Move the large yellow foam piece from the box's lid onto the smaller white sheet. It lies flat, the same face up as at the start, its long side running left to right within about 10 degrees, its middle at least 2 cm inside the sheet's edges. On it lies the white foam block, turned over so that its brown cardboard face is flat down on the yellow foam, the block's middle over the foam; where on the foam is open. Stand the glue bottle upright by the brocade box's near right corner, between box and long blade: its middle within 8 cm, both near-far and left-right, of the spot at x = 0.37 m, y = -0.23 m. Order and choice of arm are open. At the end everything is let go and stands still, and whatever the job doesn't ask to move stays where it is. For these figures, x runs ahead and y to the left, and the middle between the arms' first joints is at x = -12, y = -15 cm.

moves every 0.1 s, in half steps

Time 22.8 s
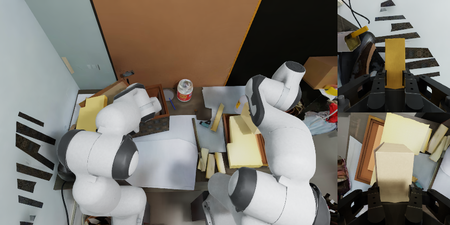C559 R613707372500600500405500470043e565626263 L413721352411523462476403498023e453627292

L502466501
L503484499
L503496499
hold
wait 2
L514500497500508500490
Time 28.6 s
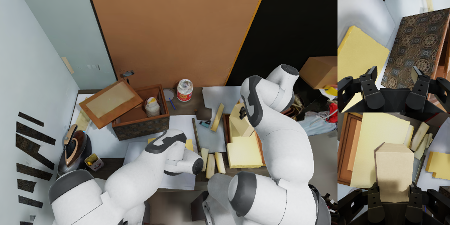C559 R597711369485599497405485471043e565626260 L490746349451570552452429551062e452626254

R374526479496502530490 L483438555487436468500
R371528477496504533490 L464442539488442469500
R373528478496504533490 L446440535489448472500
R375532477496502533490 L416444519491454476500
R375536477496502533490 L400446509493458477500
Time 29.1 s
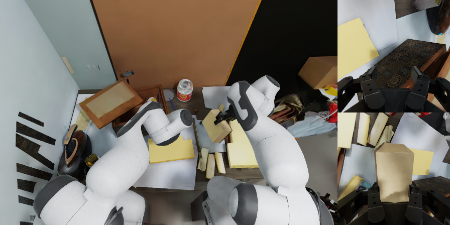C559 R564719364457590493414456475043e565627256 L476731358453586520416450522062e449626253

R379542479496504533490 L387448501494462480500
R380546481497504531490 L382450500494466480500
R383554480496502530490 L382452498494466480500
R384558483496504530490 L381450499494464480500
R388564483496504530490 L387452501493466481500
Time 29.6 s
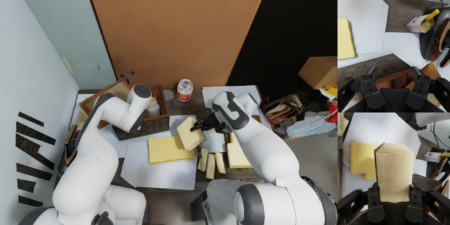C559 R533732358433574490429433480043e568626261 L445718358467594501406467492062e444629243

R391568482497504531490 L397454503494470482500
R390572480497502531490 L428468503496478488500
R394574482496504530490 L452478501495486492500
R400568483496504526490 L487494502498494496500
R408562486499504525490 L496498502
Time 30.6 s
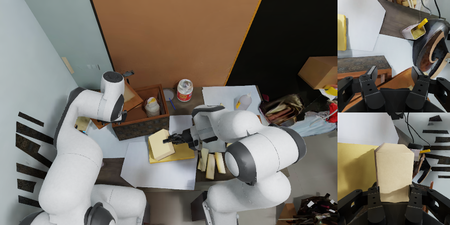C559 R498754351412547489455412486043e566626294 L430711359476597494406475479062e443629244

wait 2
R502512501
R503526502
R503540502
R501546506
R499536506
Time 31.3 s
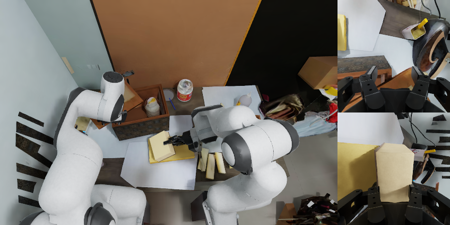C559 R498762352412547489455412486043e565628301 L430711359476597494406475479062e443629244

R498528503
R499514502501500498523
R500504500502500497523
R498508499502500492535
R498514499503500488528
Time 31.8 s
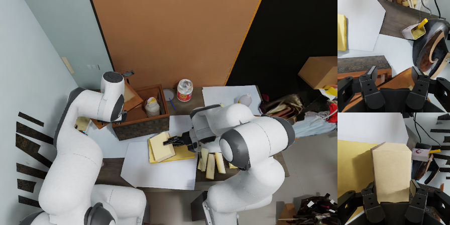C559 R499765352414550490452414484063e565629304 L430711359476597494406475479062e443629244

R499518497503500488524
R500516500504500490515
R502510501501500494506
R500508500
R508504502
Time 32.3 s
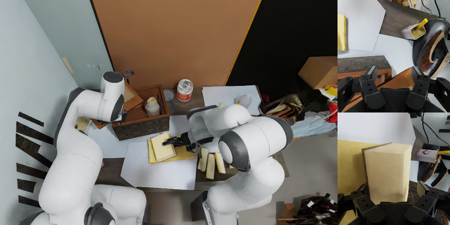C559 R499768352417555491447417483082e564629303 L430711359476597494406475479062e443629244

R516504505
R525502509
R530502509
R529498506
R527496505
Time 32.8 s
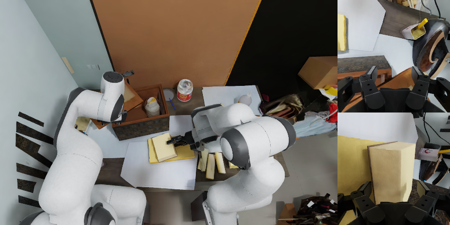C559 R505768354417555491446417483082e565629304 L430711359476597494406475479062e443629244

R515496502
R506496499
R499498497
hold
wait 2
R509484501
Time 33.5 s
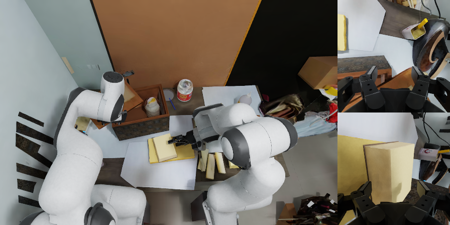C559 R506768354417555491446417483082e566629302 L430711359476597494406475479062e443629244

R517468503
R538434511
R553412514
R573404526502496492468
R585408533506492483468
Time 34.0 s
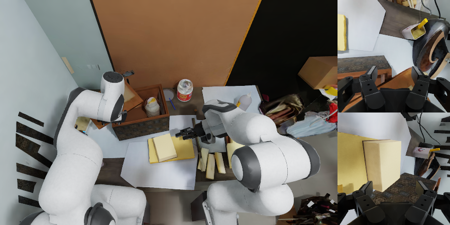C559 R519749359420559491444420480074e570625285 L430711359476597494406475479062e443629244

R598430551510488469471
R608444562512484461481
R612454569511480455490
R611454571511480455500
R614456570512482458500
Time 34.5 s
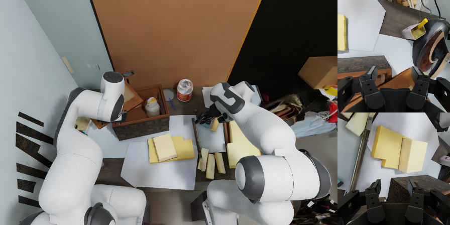C559 R547734376448585490423449461050e571624277 L430711359476597494406475479062e443629244

R614462570512484458500
R615472568510484464500
R615474573508486468500
R618482572507488474500
R619488573506490475500
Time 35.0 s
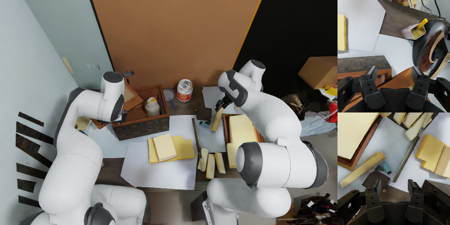C559 R577727394478597494418478448050e574625286 L430711359476597494406475479062e443629244

R617494574504492482500
R617500577504492486500
R621504579505492489500
R622506577503494488500
R617504577503494488500
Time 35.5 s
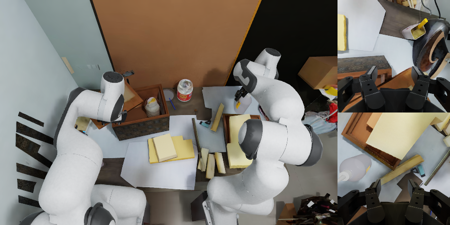C559 R609727413491600498419491442050e580630304 L430711359476597494406475479062e443629244

R616504578503494488500
R607504570502494489500
R599502563501496491500
R569502545501496494500
R547502531
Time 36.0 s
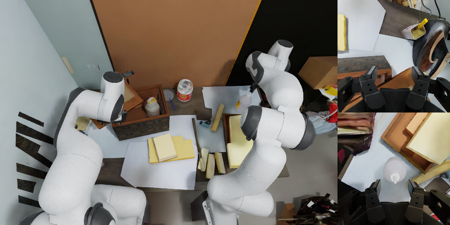C559 R632727428499600500420500440050e588638319 L430711359476597494406475479062e443629244

R517502510
R504502505
hold
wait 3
R492514502
R483526504
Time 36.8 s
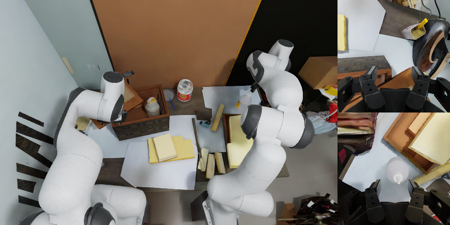C559 R633728429499600500421499439050e588639321 L430711359476597494406475479062e443629244

R475550506
R474566505
R485568502
R496558502
R503538502
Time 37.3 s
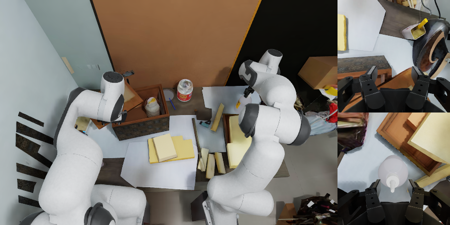C559 R629743430499600500421499439050e588641324 L430711359476597494406475479062e443629244

R502528501
R500514500501500498460
R499506502501500498460
R501500503500500500460
R502500501500500500463
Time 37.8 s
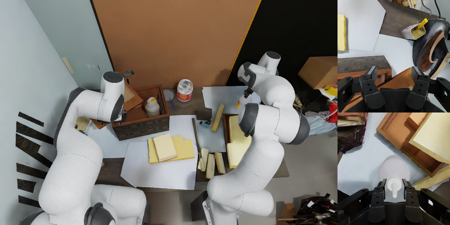C559 R629746430500600500421500439025e588642324 L430711359476597494406475479062e443629244

R501502498500500500472
R499504497500500500477
R499490497500500500477
R499474497500500500477
R498444499
R501414503
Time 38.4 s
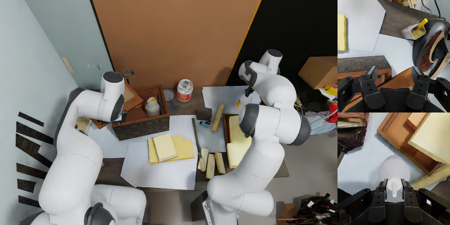C559 R629740430500600500421500439023e588641323 L430711359476597494406475479062e443629244

R502420501
R503446499
R502482501
R502490504
R502490504
R503490502
R503492502
R503492502
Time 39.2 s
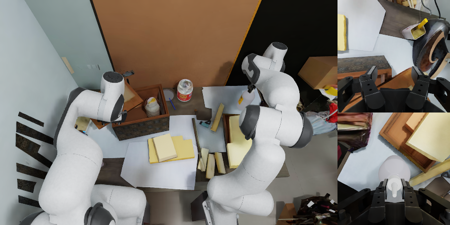C559 R629731430500600500421500439023e587639320 L430711359476597494406475479062e443629244

R502492501
R500496500
hold
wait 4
R488490500
R475482499
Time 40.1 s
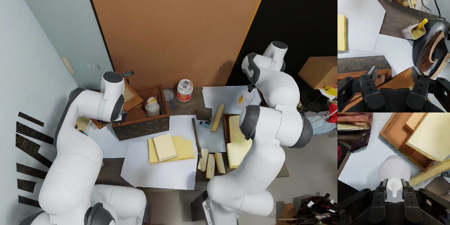C559 R628730430500600500421500439023e586638319 L430711359476597494406475479062e443629244

R447466495
R430458492
R407472480
R397492469
R386510460
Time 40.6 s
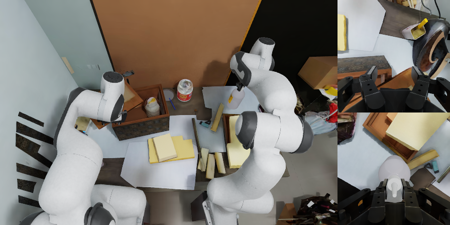C559 R606723425500600500421500439023e580633311 L430711359476597494406475479062e443629244

R383510461
R383506461
R384508459
R385510462
R383512461
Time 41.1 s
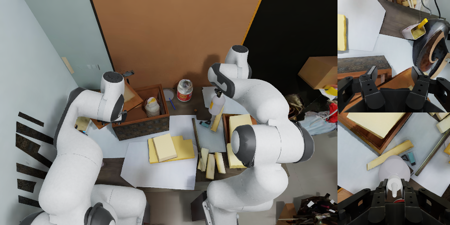C559 R574725415500600500421500439023e573628300 L430711359476597494406475479062e443629244

R383512461
R384512459
R386514460
R384514459
R386514460
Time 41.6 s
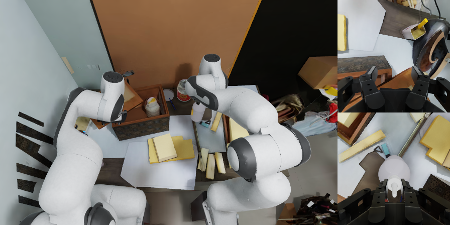C559 R544729404501600500421500439023e568626293 L430711359476597494406475479062e443629244

R388512461
R408516470
R428520477
R461542490
R479562499
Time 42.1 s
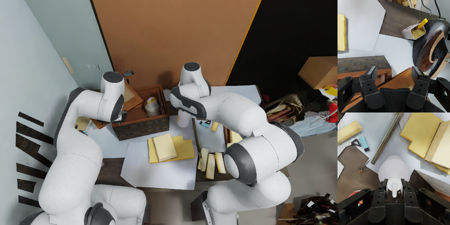C559 R525736397500600500421500439023e565626293 L430711359476597494406475479062e443629244

R495566504
R498556503
R498532503
R496524502
R496512502
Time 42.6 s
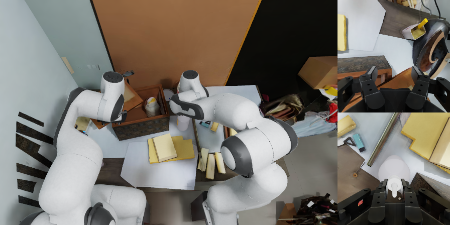C559 R525746397500600500421500439023e564628299 L430711359476597494406475479062e443629244

R498504503
R499504502
R499504502
R498504503
R499504502
R499504502
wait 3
R499502502500500500535
R500500500500500500535
R500500500500500500535
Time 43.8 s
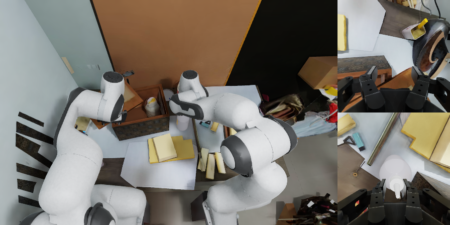C559 R525747397500600500421500439036e564628299 L430711359476597494406475479062e443629244

R500500500500500500526
R500480500500500500518
R500460500500500500509
R502426497
R500406496
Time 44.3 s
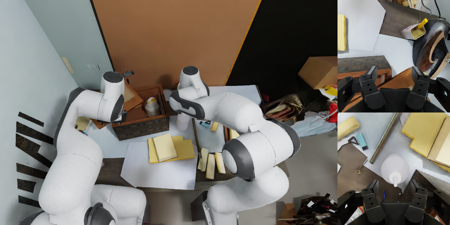C559 R524737398500600501421501439058e565627296 L430711359476597494406475479062e443629244

R500420496
R500446496
R502482497
R502494497
R500496496
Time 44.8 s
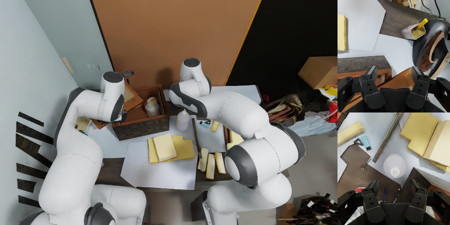C559 R524728397500600501421501439058e565626291 L430711359476597494406475479062e443629244

R500496496
R499496497
R499496497
hold
hold
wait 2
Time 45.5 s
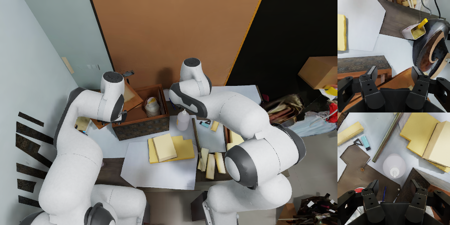C559 R524728397500600500421500439058e565626291 L430711359476597494406475479062e443629244

hold
hold
hold
hold
hold
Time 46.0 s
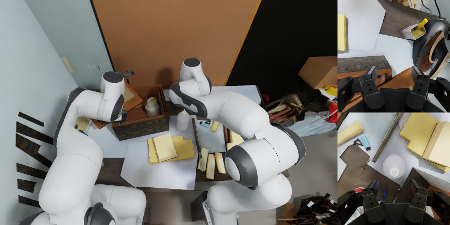C559 R524728397500600500421500439058e565626291 L430711359476597494406475479062e443629244

hold
hold
hold
hold
hold
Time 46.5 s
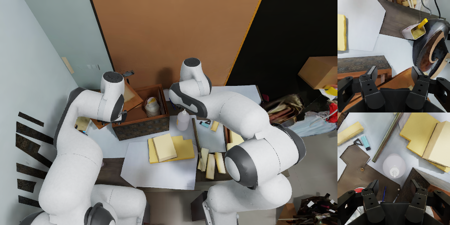C559 R524728397500600500421500439058e565626291 L430711359476597494406475479062e443629244

done
